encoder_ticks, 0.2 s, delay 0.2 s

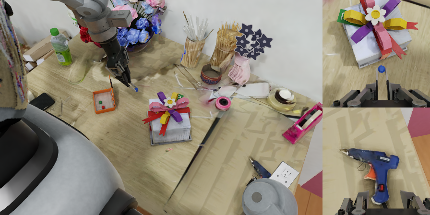R joints 59 -6 -128 134 112 -17 55, 347 -362 104, 48 -12 -87, -22 -98 1, 46. L joints 100 64 -42 -112 -96 21 33, 401 157 234, 4 -27 -96, -95 -31 5, 19. Camera -14 -225 848, 50 31 -81, 52 -85 0
2717,1979,593,3575,3318,1853,2673,46,3182,2772,1570,770,958,2291,2426,19

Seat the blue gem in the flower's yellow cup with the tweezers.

2717,1979,593,3575,3318,1853,2673,47,3195,2815,1549,793,939,2278,2437,16
